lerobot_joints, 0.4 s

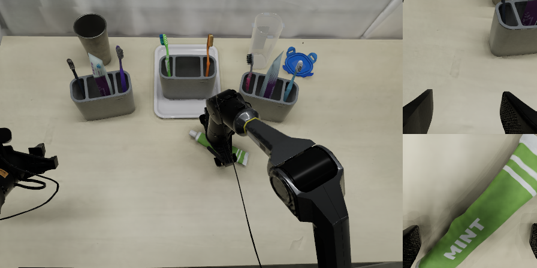R joints 29 129 -91 0 57 102, 369 -81 22, 0 -1 -100, -95 -32 0, 98. L joints 7 57 -27 -5 20 6, 268 332 194, 71 8 -70, 11 -99 0, 57. Camera 0 -8 879, 43 -3 -90, 2 -100 5
{"right_j1.pos": 28.9, "right_j2.pos": 129.4, "right_j3.pos": -90.8, "right_j4.pos": -0.2, "right_j5.pos": 56.6, "right_j6.pos": 102.1, "right_grip.pos": 99, "left_j1.pos": 7.4, "left_j2.pos": 57.3, "left_j3.pos": -27.0, "left_j4.pos": -5.2, "left_j5.pos": 19.9, "left_j6.pos": 5.5, "left_grip.pos": 58}

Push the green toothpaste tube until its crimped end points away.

{"right_j1.pos": 33.3, "right_j2.pos": 123.4, "right_j3.pos": -78.0, "right_j4.pos": -0.3, "right_j5.pos": 49.8, "right_j6.pos": 88.7, "right_grip.pos": 100, "left_j1.pos": 7.4, "left_j2.pos": 57.3, "left_j3.pos": -27.0, "left_j4.pos": -5.2, "left_j5.pos": 19.9, "left_j6.pos": 5.5, "left_grip.pos": 58}
